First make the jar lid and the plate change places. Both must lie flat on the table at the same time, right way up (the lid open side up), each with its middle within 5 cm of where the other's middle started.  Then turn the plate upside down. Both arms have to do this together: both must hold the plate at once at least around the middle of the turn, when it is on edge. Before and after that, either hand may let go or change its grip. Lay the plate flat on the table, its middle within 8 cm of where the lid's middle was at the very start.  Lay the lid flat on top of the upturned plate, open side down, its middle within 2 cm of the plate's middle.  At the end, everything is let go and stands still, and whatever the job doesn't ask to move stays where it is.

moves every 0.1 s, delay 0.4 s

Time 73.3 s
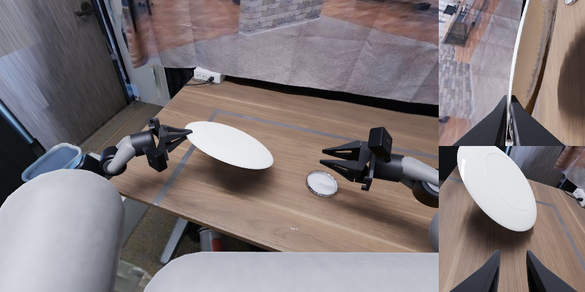C546 R561598331419534548539470587025e617517263 L483596352592506539503597478004e433595255

R510518499487509491500e497492497 L501506497506498501497
R508518498486508492500e500496496 L501507498504500499497
R507517500486509493500 L500507499503500498497
R508518500487509493500 L499509500
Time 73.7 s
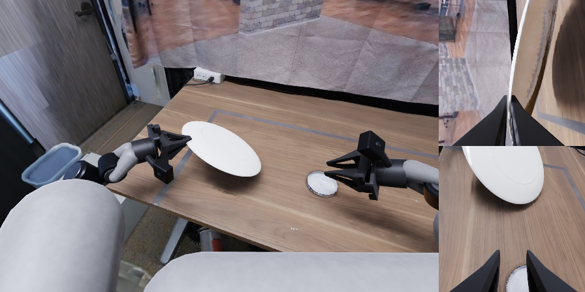C546 R566605329432555549545479587025e613507265 L482601352587514548490599491004e440601251

R507517498488508493500 L499505500e496497498
R506517496488506494500 Le490495497
R504514496490505496500
R502508497494503498500
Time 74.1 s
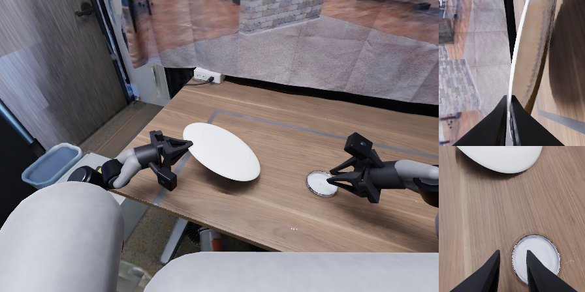C546 R570613330446571545554489583025e612506265 L483605351587512549490599495004e444604251

R501507497495503498500
R501507497495503498500e505506498
R501508497495503498500e506508498
R501507498495504498500 Le493496498
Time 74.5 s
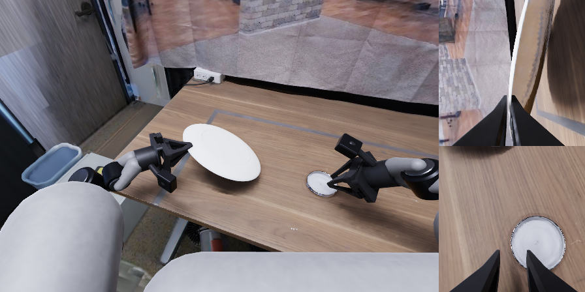C546 R572618329454580539560495580025e612507266 L482606351587511549491599495004e443603251

R502506499495503498500 Le492495498
R503507498495503498500
R502505498497502499500
R500502499
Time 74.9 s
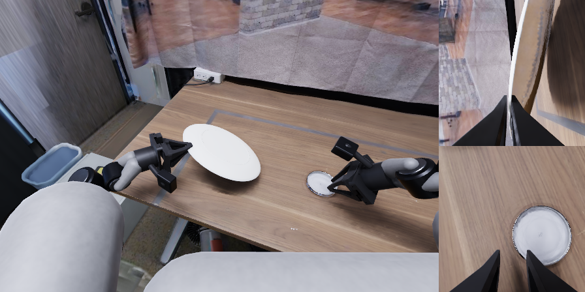C546 R573621329459584535563498578025e613508266 L482606352586510549491599495004e443603251

hold
hold
R498513503 L498504497497500503514
R494524507499502500500 L496508495495500507507
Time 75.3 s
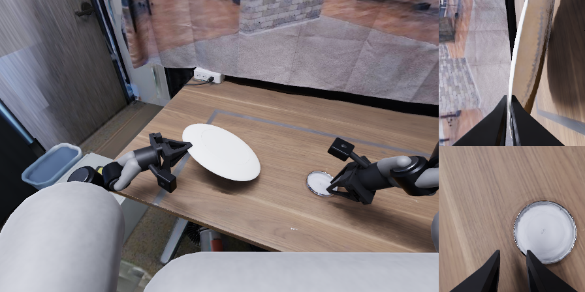C546 R573622328461586533564500577025e614510267 L482606352586511549491599495004e441602250

R493530506498503500500 L493519494492500512510
R493529503 L492523495492500513500
R495522503 L492526495491500514509
R497517501 L494527495491500514508
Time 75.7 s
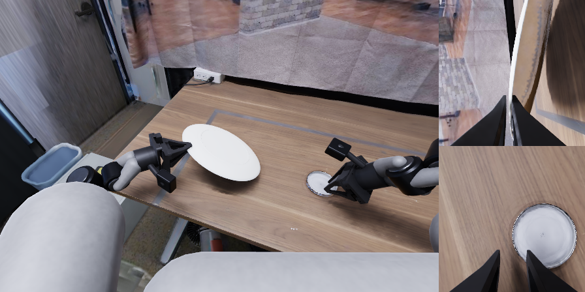C546 R571626331461586533564499577025e615515268 L481607351586516549487599492012e439601249

R500510500 L496526496492500514513
R502506500 L497527497492500514510
R503503500500500500492 L498525498492501514515
R503502500500500500492 L499522499493501513511
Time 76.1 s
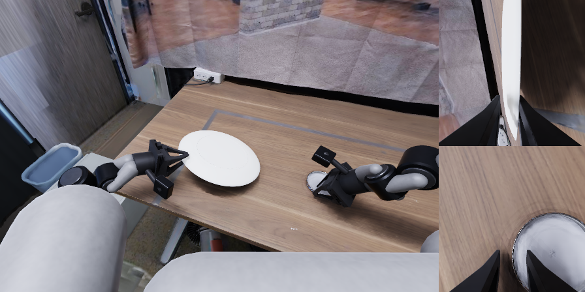C546 R568634333461586533565500576025e618526270 L478618349581537546469593481020e434598248

R503501499499501500486 L499514502495500510512
R502502498499501499489 L500509504496500508508
R501493499500500500492 L492504499498500505505
R499485498 L483499494500500503500
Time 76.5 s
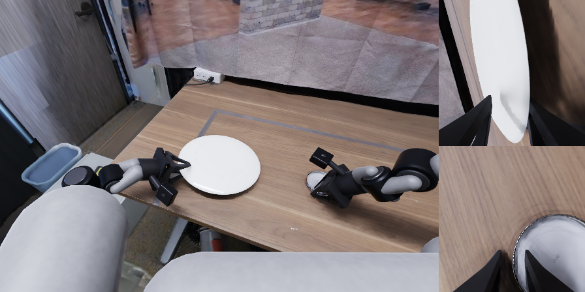C546 R568636333461586533566500575017e618527271 L478629347573555540453584471037e432596248

R494475498499500501500 L478498490e488490491
R488468500499499503500 L484499485e489491491
R488471494497500507500 L490482490499501498513
R487476488495500510497 L495468494499501498513
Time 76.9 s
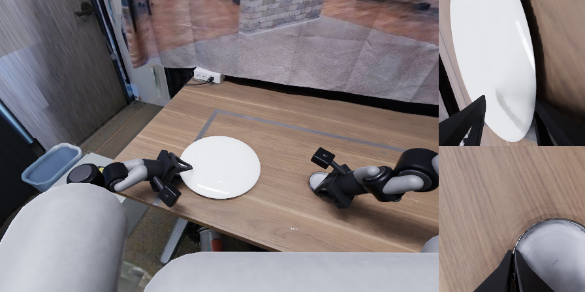C546 R570635332462587533567501574003e618525270 L474632348568562540447579468044e430594247

R489482491496499508497 L498472498499501500508
R487481490496499511497e501489489 L502477500496499497508
R485480482493500515497e500487487 L511477499493498493507
R482478479491500517497 L519476502492498489508
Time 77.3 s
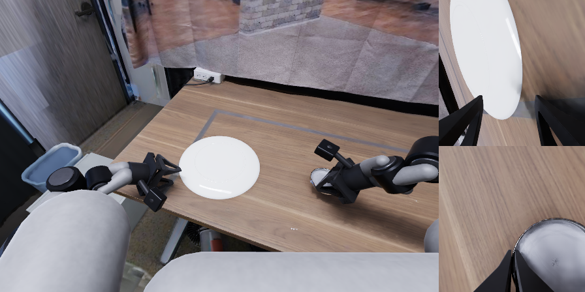C546 R566625328456585528566510574003e617518267 L470625343570560539449580469055e425591245

R483475483493499516497 L524480503490498487505
R485477481492499516497 L525481504489498486507
R485479478491499516497 L524476507490498486505
R485478480492500516497e500492488 L525476506491498486507
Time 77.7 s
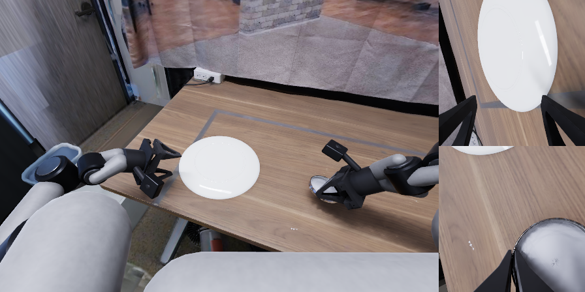C546 R561619321440578519563530572003e616513263 L473615344575555537458583462063e422587245

R485478479492500516497e501495487 L525476506491498486505
R483477483492499517497 L526476505490498485507
R485478485492499516497 L526475506490498485505
R486479497492500516497 L526475506491498485507
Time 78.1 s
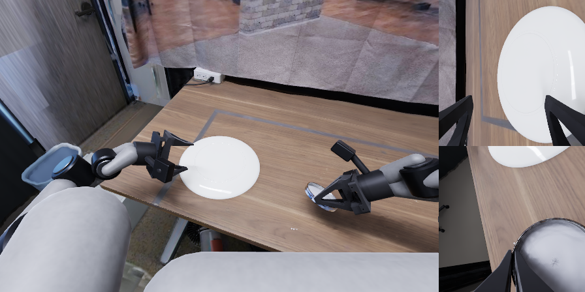C546 R555612311424565510554553566003e615508260 L483608346584543533478582448070e422586247

R487480509491501516497e513522494 L527475505491499485506
R489481523491501515497e519539495 L526476505491499485508
R487481531492500516497 L524475505491499486505
R490484526497500512497 L516481504495499491500
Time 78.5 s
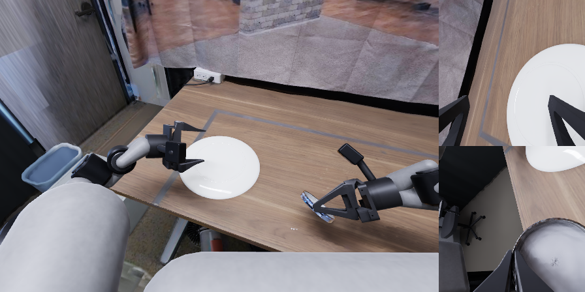C546 R549604305411546502538572558003e617511257 L493601349590529533499577436077e424588249

R491487521494501512497 L517480504496499490507
R490487524491500513497 L520478505493498487507
R491486525496501512497 L517479504495498489505e505502506
R489487522494501513497 L516481507497498492500e505501509
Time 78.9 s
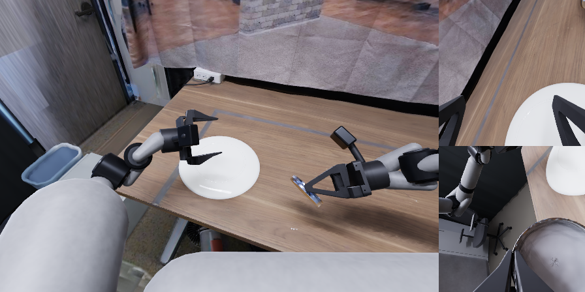C546 R545597315404529499524582552003e622526256 L502594350593517532513567427083e428592251

R490486526491500514497 L519484509497498492500
R491484527497501511497e487540514 L516485507498499493500
R489481525497500511497 L517488508500499496500
R490480530494500513497 L521492511
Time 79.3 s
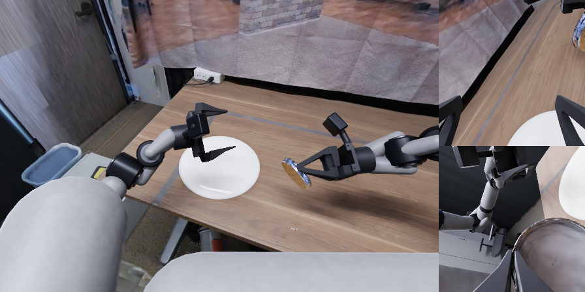C546 R542594322401513495510591539003e623547257 L509590351594509533522558422089e431594252

R492485525496500510497 L518491509
R490483523496499511497 L504493507
R491481528493500513497 L498494505
R492486523495500510497 L498496504
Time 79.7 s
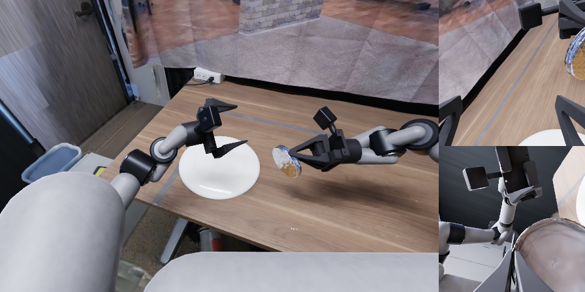C546 R539589334400496497495595531003e618564262 L518587353594504533525555421089e434595255

R490484521496499510497 L498496504
R492483523495499511497 L499495503
R491485523495500510497 L499495503
R493489512498499506497 L499496503
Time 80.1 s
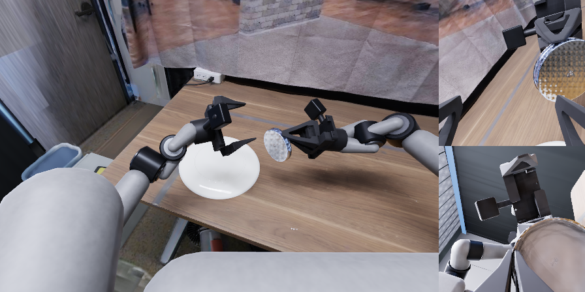C546 R535585343402481498481595524003e610570271 L520587354594504533525555421089e436596257

R496491510498500505497 L499497502e496495503
R497491511497500505497 L499498501e496495502
R496492512497500505497e492493513 L500498499
R495490509498499505497e494491512 L501500498
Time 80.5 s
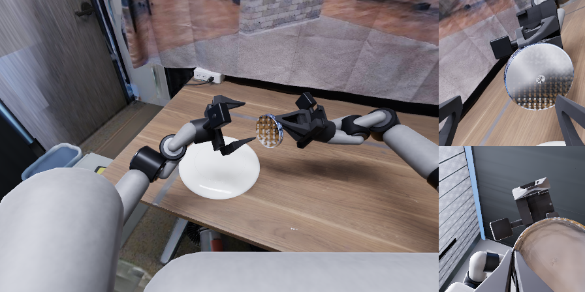C546 R533580350405469499469594517003e604573278 L520586354594504533526556421089e435596257

R498490509499500504497 L501500498
R499490510500500504497
R498492508499500504497
R497493507499500504497
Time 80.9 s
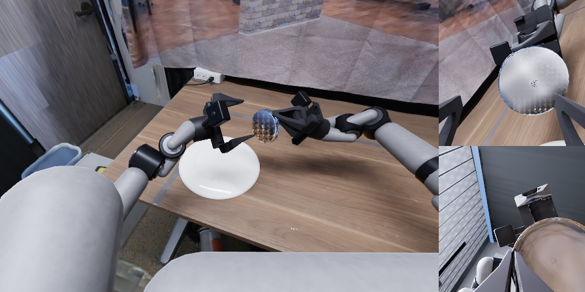C546 R531580353407464500465593512003e601572282 L519586355594503535527556422089e435595258

R499494506
R500494504e500491505
R500495502e502490504
R501495502
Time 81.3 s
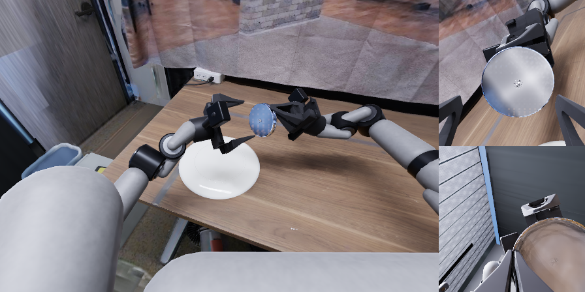C546 R530578357409460502460591511003e599572285 L519586355594503534527556421089e435595258

R503496503
R503496503
R502496502
R501497502
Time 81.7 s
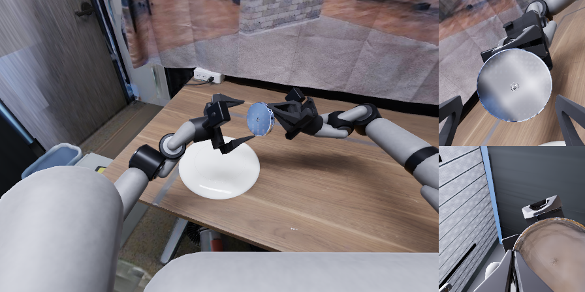C546 R529577357409459501459591510003e598570286 L519586355594503534527556421089e435595258

R501498501
hold
hold
hold
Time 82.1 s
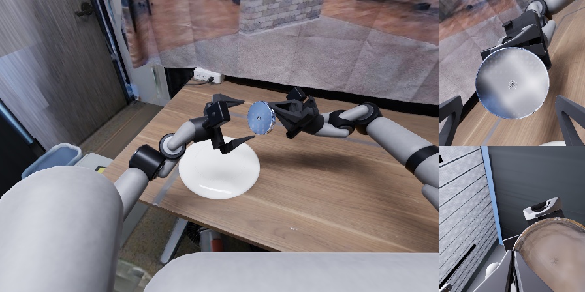C546 R530577357409459501459591511003e599570286 L519586355594503534527556421089e435595258

L508499502
L514499504
L514500505500500500500
L509500507
L506501505
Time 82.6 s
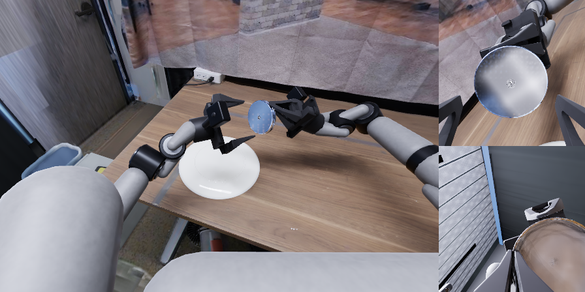C546 R530577357409458501459590511003e599570286 L520586355594503534527556421089e435595259

L506501505
L506501505
L506501506
L505501505
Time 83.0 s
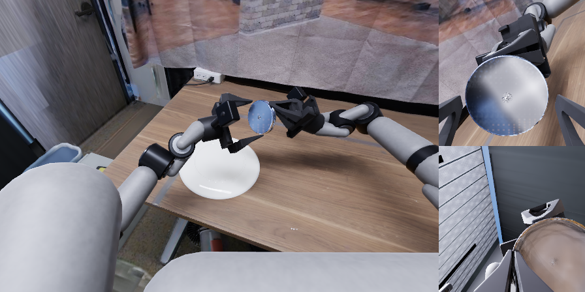C546 R530577357409458501459590511003e599570286 L525586355594502533526556421089e438596261

L504501505
L504501504
L502501504
L501501503
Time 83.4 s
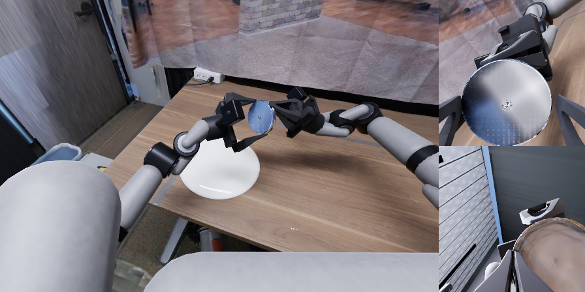C546 R530577357409458501459590511003e599570286 L527586356594502533526556421089e439596262

L499502503499499501492
L499502503499499500492
L500501502499499500485
L500502502499499501485
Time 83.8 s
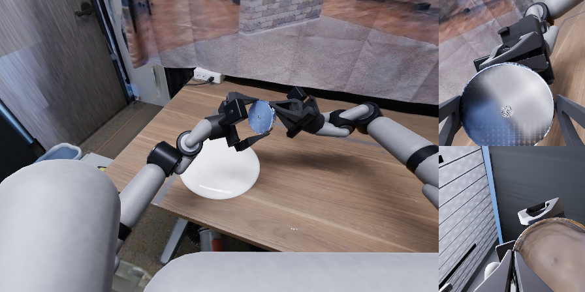C546 R530577357409458501459590511003e599570286 L528585357594502533526556421089e440597263

L499502502500499501485
L499501501500500501492
L500501501500500500492
L500501500500500500492
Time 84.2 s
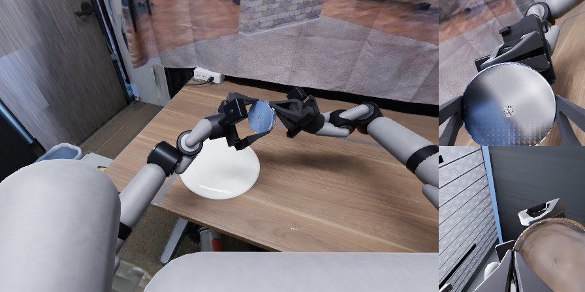C546 R530577358409458501459590511003e599570286 L529586357594502533527555421084e440597263

hold
hold
hold
R499499499499500500519
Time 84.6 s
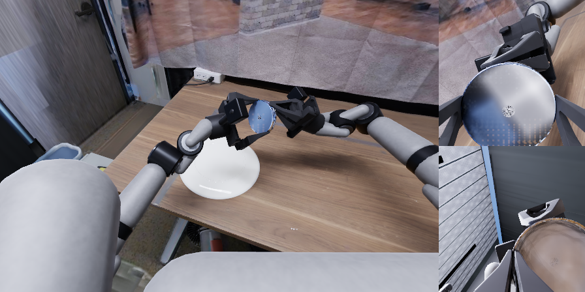C546 R530577358409458501459590511003e599570286 L529586357594502533527555421084e440597263

R499499499499500500519
R500499500500500500515
R498501499 L501497499
L501497499
L501497499
L500498499
R513504499500501499500
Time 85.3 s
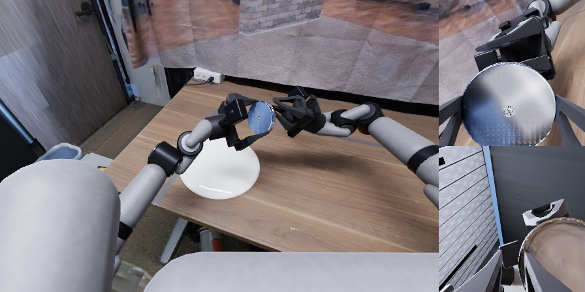C546 R531576358409458502458590511021e599570286 L528587358594502534527555421084e440597263

R528509498501502498500
R530510499501502498500
R532509498501505495510 L496505500496499505490
R534506496501508493510 L491511501492498510490
R535506496502508493506 L490513501491498510490
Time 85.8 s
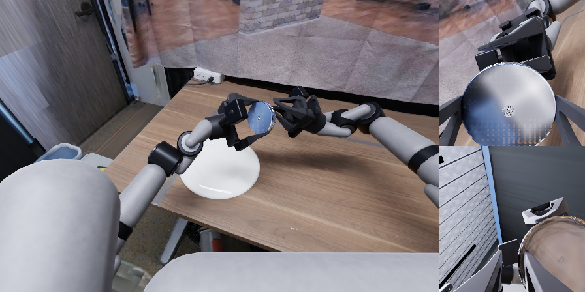C546 R534577357409459502459590513022e601569284 L528587358594502534527555421084e440597263

R535506496503509492511 L491512500491499511490
R535504494504510491510 L491513499491499512490
R535504494503510491506 L491511499492499511490
R537505495502510491510 L491512499491499510490
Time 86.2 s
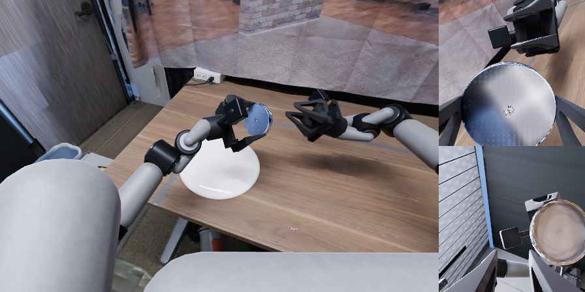C546 R547580356406467508469593518031e607566278 L526590359592513537525551418084e437595263

R537504494503510491510 L491513499490499511490
R535504494503510491506 L492511499491499511490e488482509
R536505494503510490511e515468479 L493511498492499511490e488480511
R536505493503510490510 L491512499491498511490
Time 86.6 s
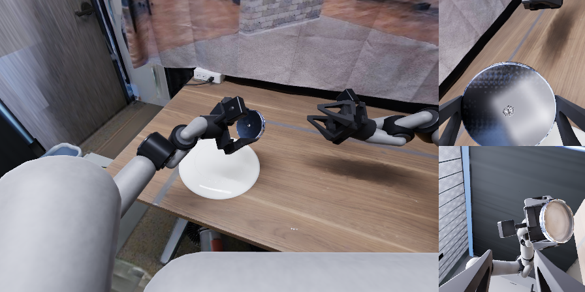C546 R559580354405476518481595527045e616560269 L522596359588531537521544413084e432590264

R535503494502509491506 L490510500492498510490
R520502496500505495500 L490512498490499512490
R507500498 L488517498487498514490
L486517500487497516490
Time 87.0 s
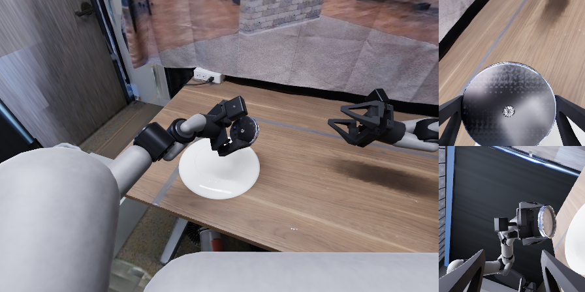C546 R573582352406488531499594534059e621551262 L518601360580548536519537409084e429585268

L484517502487497516490e498475522
L484517501487497516490e501475522
L483515502488497516490
L486513502489498514490
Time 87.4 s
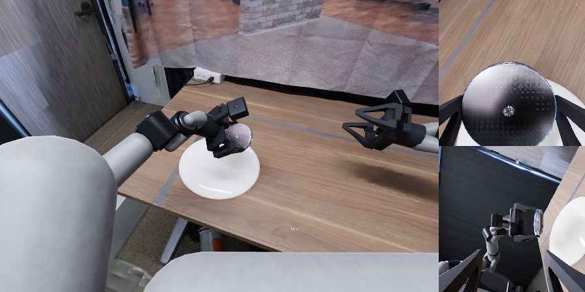C546 R578583351406492535505594534060e623544259 L513607359569566530517525405084e428578273

L490510502490498511490
L491507501492498510490
L495503500495499506490
L496502500496499504490
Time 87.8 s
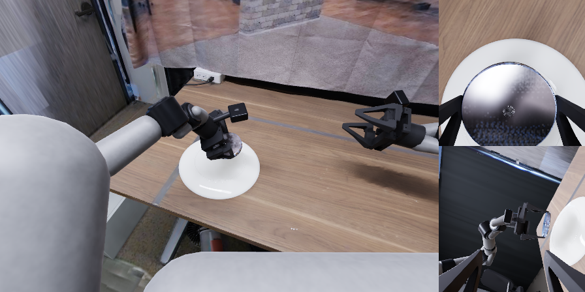C546 R578583351407492535504594534060e623544259 L507615359551584519517512402084e429571280

L495505499495499505490
L495506499494499506490
L496504500495499506490
L495503500495499505490
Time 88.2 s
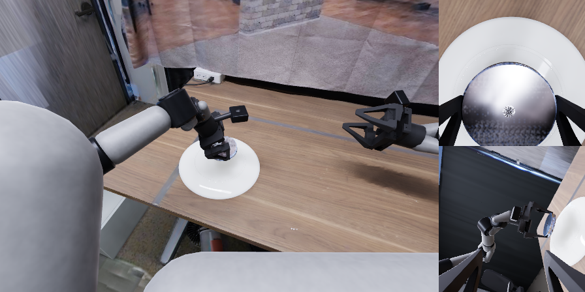C546 R578583351407492535504594534060e623544259 L504618360543589514518507402084e431567285

L495504499495499505490
L496503499497499503490
hold
L500498498
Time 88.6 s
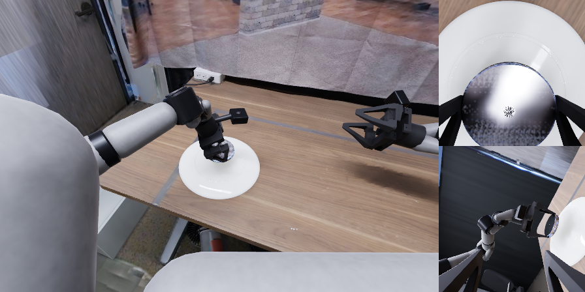C546 R578583351407492535504594534060e623544259 L503621360536593509519502402084e433565288

L500499498
L500499498
hold
hold
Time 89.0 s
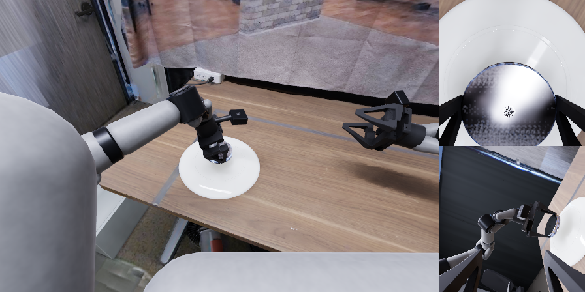C546 R578583351407492535504594534060e623544259 L502622360534594507520500402084e434564289

hold
hold
hold
L501509501
L501519503
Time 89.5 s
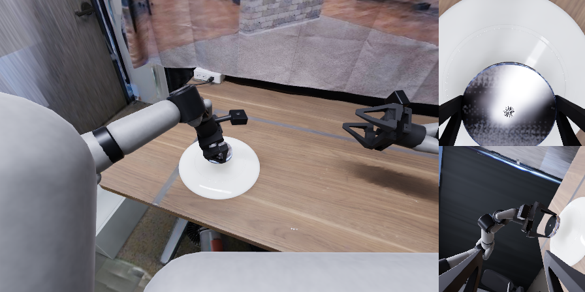C546 R578583351407492535504594534060e623544259 L501621360534594507520500402084e434564289

L502523502
L502523500
L502516501
L501512503
L501507503502499500514
L501504503502499500507
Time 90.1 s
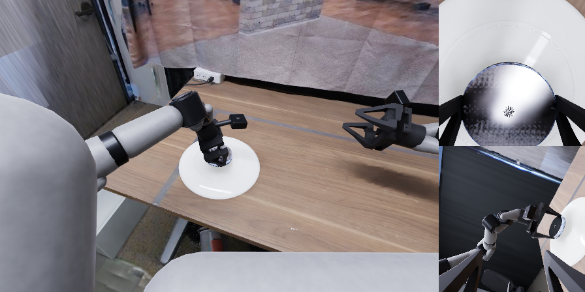C546 R578583351407492535504594534060e623544259 L502628360533594504520498402084e436566289

L500502503502499500506
L499502503
L499503503
L499502501
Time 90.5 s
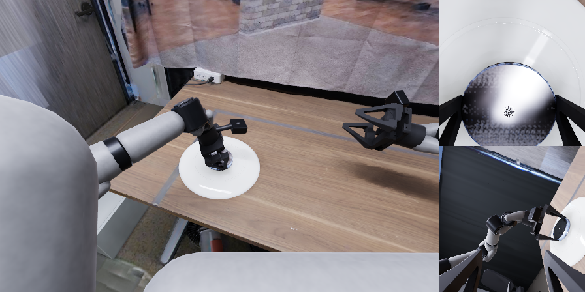C546 R578583351407492535504594534060e623544259 L502630360534594504520498402088e436568289

L497493500
L494483499
L489470498
L485459499
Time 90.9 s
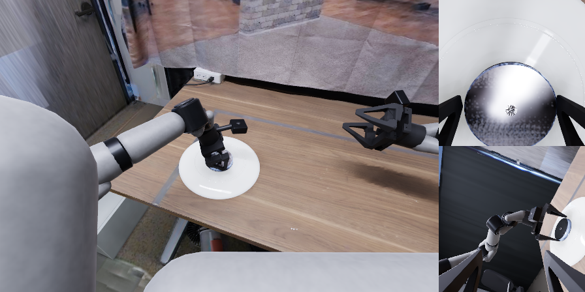C546 R578583351407492535504594534060e623544259 L502631361533594506521499402089e436568289

L483452498
L483452495
L489470496
L495488497
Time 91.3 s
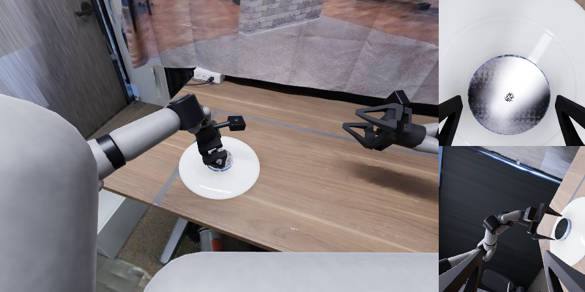C546 R578583351407492535504594534060e623544259 L499622361533594508521501402089e433564288

L501499494
L501501494497501500500
L501501494497501500500
L501499494
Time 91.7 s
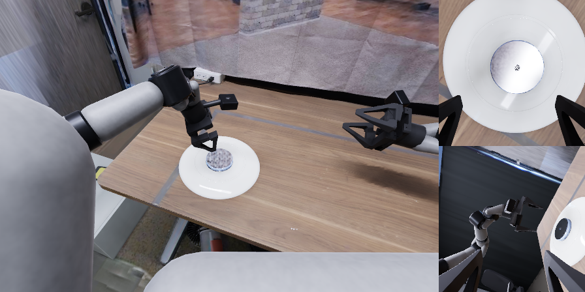C546 R578583351407492535504594534060e623544259 L494610361533594510521503402089e429557287

L500499497
L500499498
hold
hold
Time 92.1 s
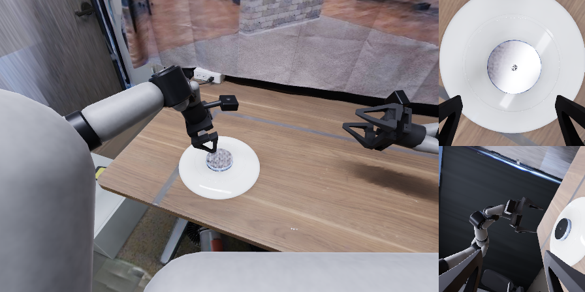C546 R578583351407492535504594534060e623544259 L495610360533594508521501402089e429556287

hold
hold
hold
hold
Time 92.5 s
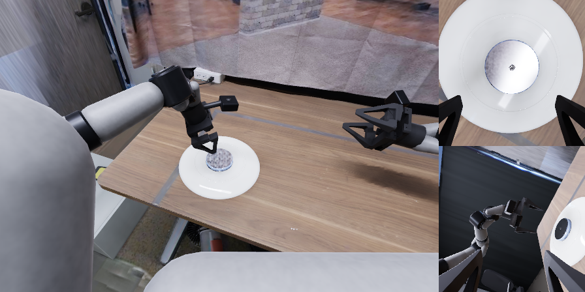C546 R578583351407492535504594534060e623544259 L495610360533594507521500402089e429556287

hold
hold
hold
hold
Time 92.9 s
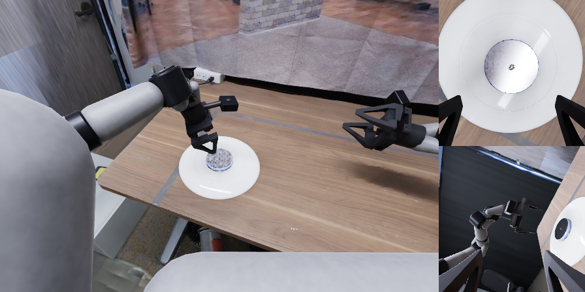C546 R578583351407492535504594534060e623544259 L495610360533594507521500402089e429556287

hold
hold
hold
hold
